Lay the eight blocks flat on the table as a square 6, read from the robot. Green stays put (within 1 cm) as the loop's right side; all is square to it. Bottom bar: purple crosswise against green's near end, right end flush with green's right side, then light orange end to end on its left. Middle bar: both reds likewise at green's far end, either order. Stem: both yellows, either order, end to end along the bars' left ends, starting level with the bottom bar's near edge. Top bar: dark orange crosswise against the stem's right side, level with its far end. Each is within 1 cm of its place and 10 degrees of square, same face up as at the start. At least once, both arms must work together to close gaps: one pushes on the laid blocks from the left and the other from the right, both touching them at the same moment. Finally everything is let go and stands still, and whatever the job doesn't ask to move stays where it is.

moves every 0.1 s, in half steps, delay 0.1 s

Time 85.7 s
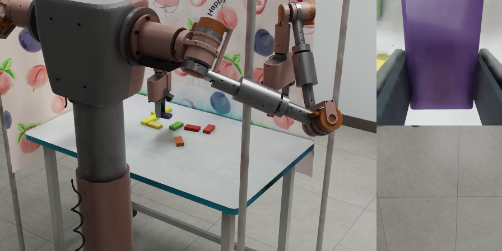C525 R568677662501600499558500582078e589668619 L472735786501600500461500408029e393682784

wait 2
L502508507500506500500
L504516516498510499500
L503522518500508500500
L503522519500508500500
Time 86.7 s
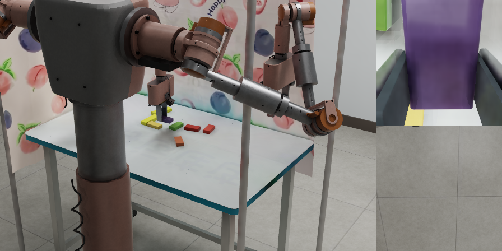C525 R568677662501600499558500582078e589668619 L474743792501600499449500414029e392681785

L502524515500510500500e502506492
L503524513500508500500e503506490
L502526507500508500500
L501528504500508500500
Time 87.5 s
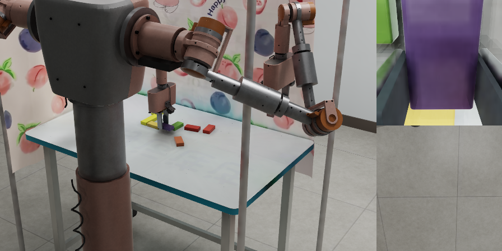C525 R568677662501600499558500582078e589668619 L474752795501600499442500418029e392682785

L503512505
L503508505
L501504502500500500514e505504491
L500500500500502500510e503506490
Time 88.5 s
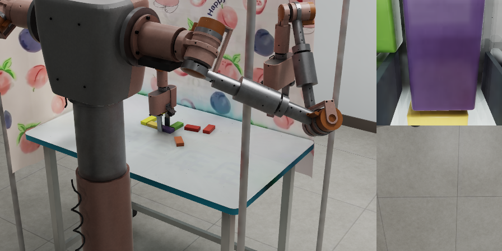C525 R568677662501600499558500582078e589668619 L474754796501600499441500419040e393683784

L502466501
L502460501
L511462484497516497500
L521468469496532493500
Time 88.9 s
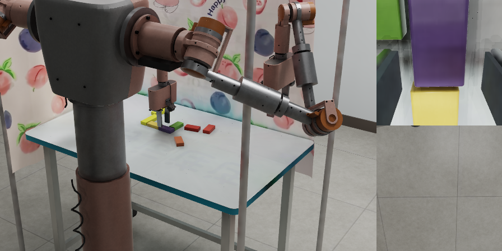C525 R568677662501600499558500582078e589668619 L475747795501600498438499422040e394681784

L533462449494536492500
L538454436492536492500
L544450431492536492504
L544450431491538493500
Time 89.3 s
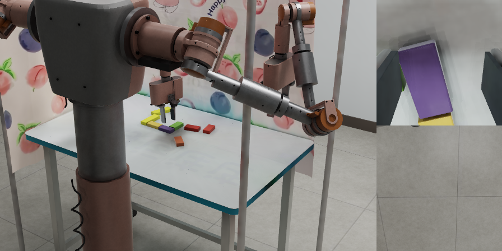C525 R568677662501600499558500582078e589668619 L483737781506599491417500444042e399678784

L544450431491538495500
L541450433491536495500
L534458445491538495500
L527466456489538495500
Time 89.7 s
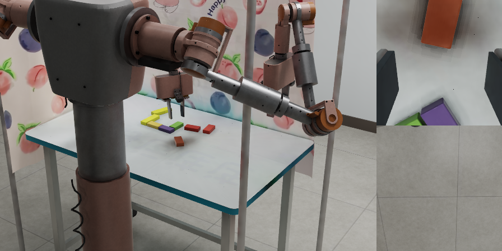C525 R568677662501600499558500582078e589668619 L491729769507598483406501467043e405674782

L515482477494520498500
L505494495
hold
hold
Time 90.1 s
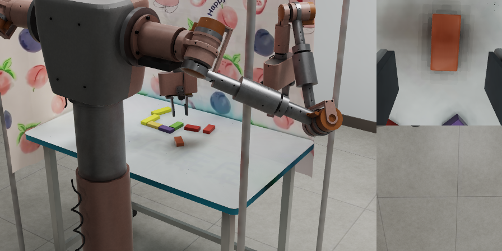C525 R568677662501600499558500582078e589668619 L492727767506598481403501475043e408672782

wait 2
L499512498
L497524497
L497528497498502499500
L497528497
L499528498
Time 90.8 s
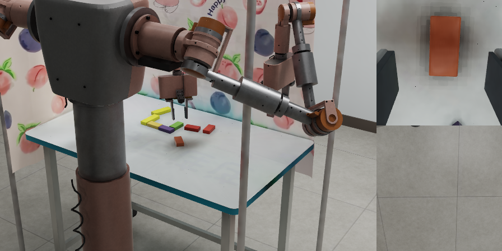C525 R568677662501600499558500582078e589668619 L492731766506598480403501476043e407673781

L499530498
L497530497500502500500
L497528497
L499528498500502500500
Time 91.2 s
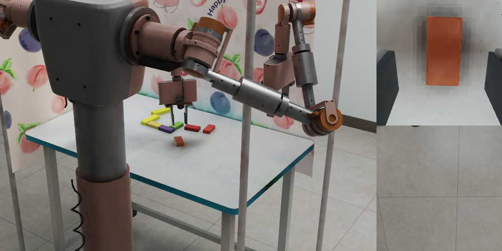C525 R568677662501600499558500582078e589668619 L492737766506598480403501477043e406675780

L499530498
L498530499500502500500
L499528498
L499528498498502499500
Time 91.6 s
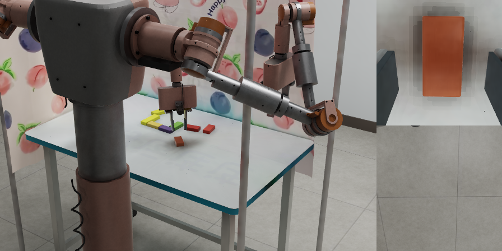C525 R568677662501600499558500582078e589668619 L491743766505598480402501478043e406677779

L498528499e500514484
L498528499e501514482
L499528498499502502500
L499528498
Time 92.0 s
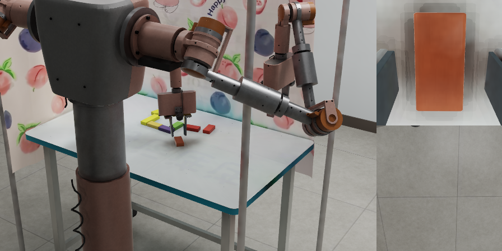C525 R568677662501600499558500582078e589668619 L491748765505598479402500480043e405679777

L500526500
L500522500
L500518500
L500512500
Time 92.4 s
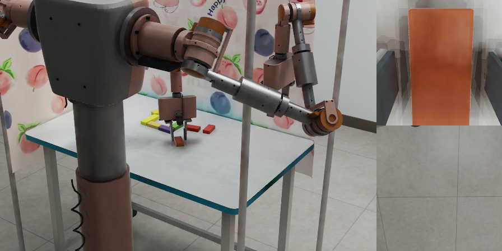C525 R568677662501600499558500582078e589668619 L491753766505598479402500480043e406679776

L500508500
L500504500500500500480
L500502500500500500480
L500502500500500500492
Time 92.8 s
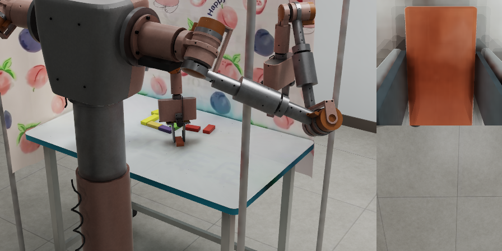C525 R568677662501600499558500582078e589668619 L491754766504598479402500480030e406679775

L500500500500500500494
L500500500500500500494
L501500498500500500494
L500490500500500500504
L500478500
L500466500
L500460500e499500502
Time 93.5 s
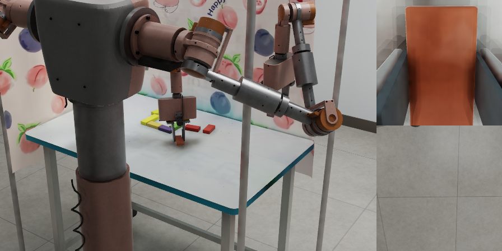C525 R568677662501600499558500582078e589668619 L491751765504598479402500480029e406679776

L500454500
L499452502
L502470501
L502490501
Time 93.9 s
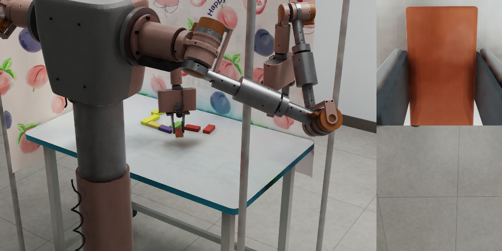C525 R568677662501600499558500582078e589668619 L491742765505598479402501480030e406678777

hold
hold
L503504528500490500500e495496511
L508516600502468499500e489478539
L507522693507440498500e481456569
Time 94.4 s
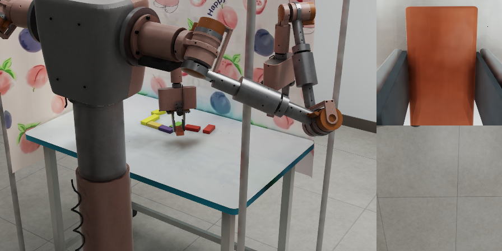C525 R568677662501600499558500582078e589668619 L492744772507598479404501471030e405675781

L496512762508422494500e474438586
L481494785509416490500e470430587
L471478755510426488500e471434575
L473476671507452491500e480454549
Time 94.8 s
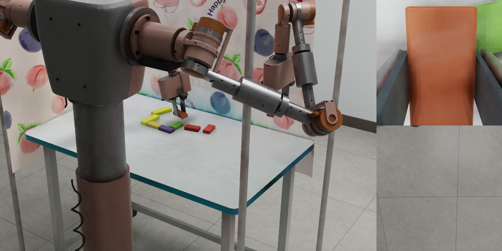C525 R568677662501600499558500582078e589668619 L490744826521598493435509424029e401665794

L484488572503480497500e490480520
L498496514
hold
hold
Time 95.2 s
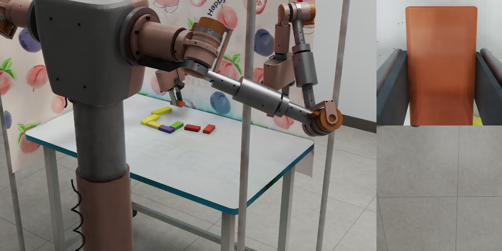C525 R568677662501600499558500582078e589668619 L488742835523597497443511419030e399661799

hold
L500508500
L499516502
L500522500
L498522499
L498522499
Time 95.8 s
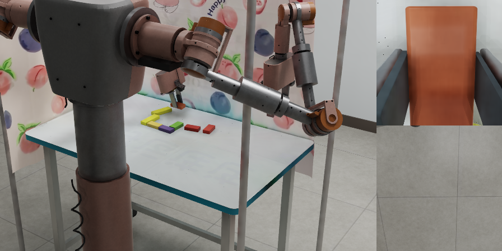C525 R568677662501600499558500582078e589668619 L488746835523597496443511419030e400661798

L500522500498502499500
L500522500
L500524500e504494501
L500520500e504494501
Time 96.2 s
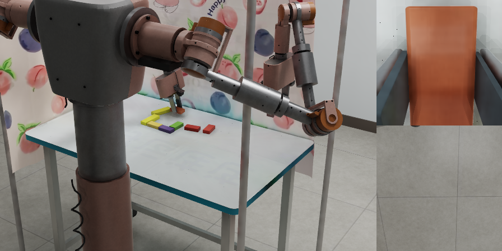C525 R568677662501600499558500582078e589668619 L488751835524597495442510419030e401661797

L498516501
L500512500
L501508498
L501504498500500500514
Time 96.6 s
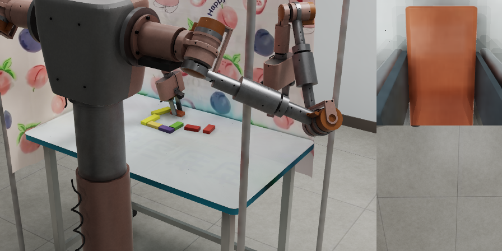C525 R568677662501600499558500582078e589668619 L488753835523597495442510419034e402661796

L500502500500500500510
hold
hold
hold
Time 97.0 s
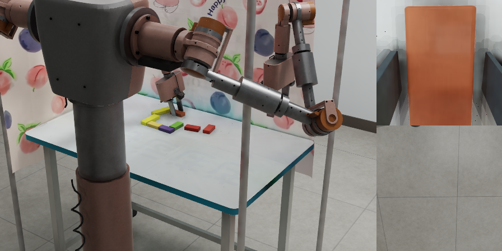C525 R568677662501600499558500582078e589668619 L488753835523597495442510419040e402661797

hold
L500488500
L500478500
L500468500
L499462502
L499454502502500501534
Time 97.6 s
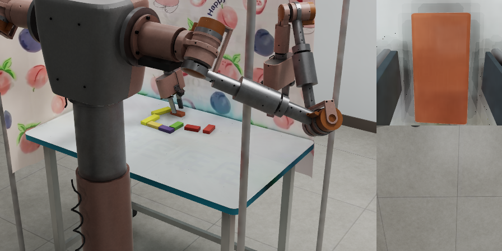C525 R568677662501600499558500582078e589668619 L488748835523597495442510419040e400661798

L499450502502500501534
L500472500501500498516
L499492502
hold
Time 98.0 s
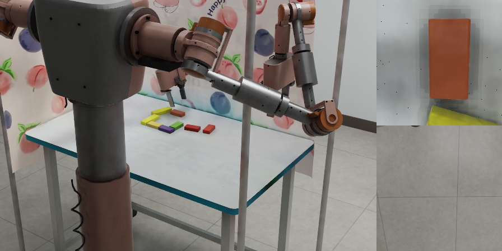C525 R568677662501600499558500582078e589668619 L489741835524597496442511419074e398660800

hold
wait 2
L521504477497498497500e510502492
L576508419487490486500e528512473
L632508354477482477500e544524452
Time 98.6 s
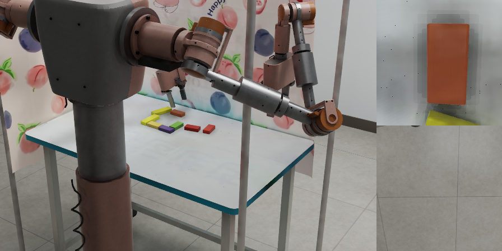C525 R568677662501600499558500582078e589668619 L494742829528596494446510416074e400661797

L656500313469480471500e552528438
L639490319468482474500e548524441
L591488374478488483500e532516459
L538492444491496493500e514506481
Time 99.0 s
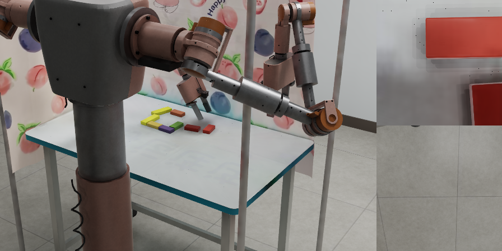C525 R568677662501600499558500582078e589668619 L521740795546587480459500409074e408665789

L508498488
hold
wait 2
L502510499499500496500
L504522499498500493500
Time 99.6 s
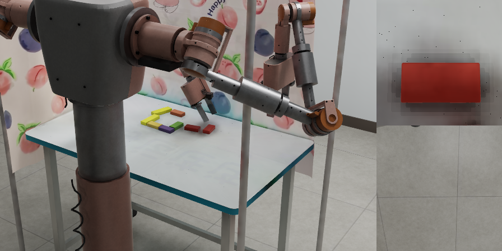C525 R568677662501600499558500582078e589668619 L522741794548585479459501409074e409666786

L503526497496500493500
L502526499495500495500
L502526499496500493500
L502526499496500493500
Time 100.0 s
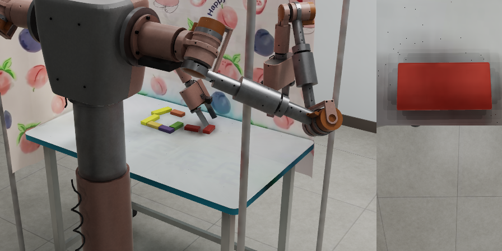C525 R568677662501600499558500582078e589668619 L523747794552582477458501409074e408668785

L501526496
L498524499
L501520498
L500518500
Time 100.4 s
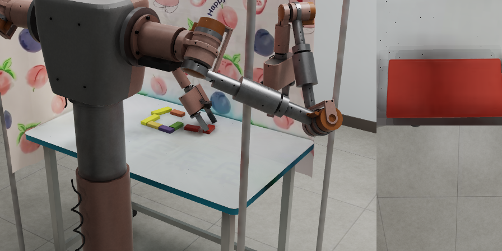C525 R568677662501600499558500582078e589668619 L523751794552582476458500409074e409669784

L501512498e505492505
L500506500e502492507
L500504500500500500479
L502500501500500500479
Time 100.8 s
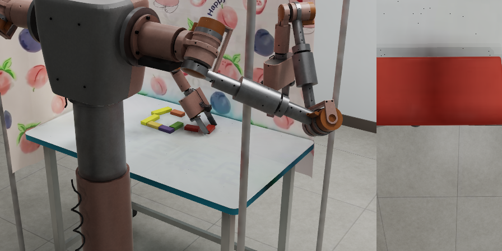C525 R568677662501600499558500582078e589668619 L522753793552582476458500409061e410669784

L502500501500500500492
L500500500500500500494
L500500500500500500494
L500500500500500500494
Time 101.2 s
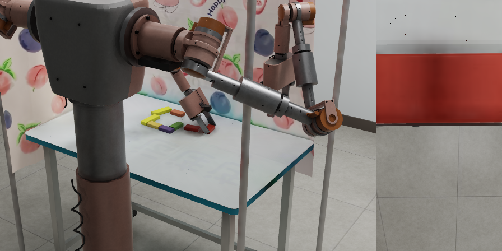C525 R568677662501600499558500582078e589668619 L523753794553582476459499409060e409668784

L500488500500500500504
L500478500
L500466500
L500462500
L491468510502486501500
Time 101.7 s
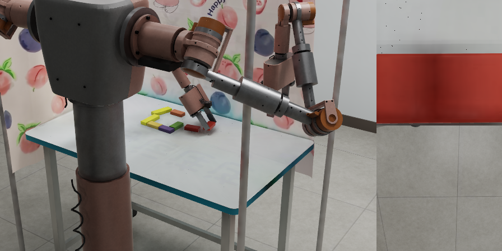C525 R568677662501600499558500582078e589668619 L523747793553581475459499409060e406670786

L481476517502470501500
L467480522502468499500
L460476526502470499500
L457472528502470499500e441546496
